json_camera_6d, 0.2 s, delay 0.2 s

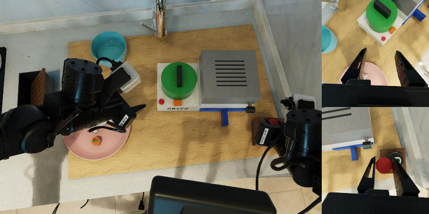R 275 43 569, 12 -38 92, 98 17 -5, 29. L -64 -19 548, 54 -22 81, 64 73 -22, 50. Camera 702, 0 -30 -95
{"right": {"position": [0.275, 0.043, 0.569], "rotation": [0.137, -0.910, -0.392, 0.984, 0.171, -0.053], "gripper": 0.029}, "left": {"position": [-0.064, -0.019, 0.548], "rotation": [0.544, -0.643, -0.540, 0.643, 0.732, -0.225], "gripper": 0.050}}

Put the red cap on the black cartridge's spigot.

{"right": {"position": [0.300, 0.040, 0.565], "rotation": [0.136, -0.911, -0.389, 0.983, 0.173, -0.061], "gripper": 0.000}, "left": {"position": [-0.064, -0.019, 0.548], "rotation": [0.543, -0.644, -0.540, 0.643, 0.732, -0.227], "gripper": 0.050}}
